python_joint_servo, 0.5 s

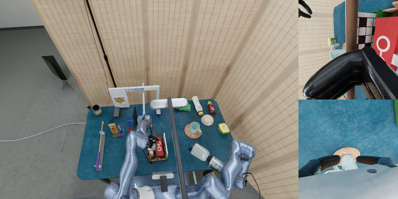R joints 46 -61 -47 -113 -102 103 -62, 273 -257 204, 42 0 -91, 44 87 20, 26, tips -6 96 116, -23 116 143, -25 79 89, -39 79 74, -58 82 68. L joints -119 -88 50 -48 150 68 107, 365 7 157, 3 -90 -42, -2 42 -91, 21, tips 3 97 119, 24 115 143, 24 77 86, 39 75 74, 56 75 66. Camera -57 62 1249, 62 -1 -79, -5 -100 -3
right.servo_j([0.800, -1.066, -0.825, -1.964, -1.779, 1.805, -1.084])
right.gripper.move(0.026)
right.move_thumb(-0.006, 0.096, 0.116)
right.move_index(-0.023, 0.116, 0.143)
right.move_middle(-0.025, 0.079, 0.089)
right.move_ring(-0.039, 0.079, 0.074)
right.move_little(-0.058, 0.082, 0.068)
left.servo_j([-2.072, -1.543, 0.871, -0.845, 2.613, 1.192, 1.869])
left.gripper.move(0.021)
left.move_thumb(0.003, 0.097, 0.119)
left.move_index(0.024, 0.115, 0.143)
left.move_middle(0.024, 0.077, 0.086)
left.move_ring(0.039, 0.075, 0.074)
left.move_little(0.056, 0.075, 0.066)

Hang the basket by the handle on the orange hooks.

right.gripper.move(0.032)
right.move_thumb(-0.006, 0.096, 0.115)
right.move_index(-0.022, 0.115, 0.143)
left.servo_j([-2.059, -1.509, 0.876, -0.891, 2.620, 1.173, 1.912])
left.gripper.move(0.028)
left.move_thumb(0.003, 0.098, 0.118)
left.move_index(0.024, 0.114, 0.142)
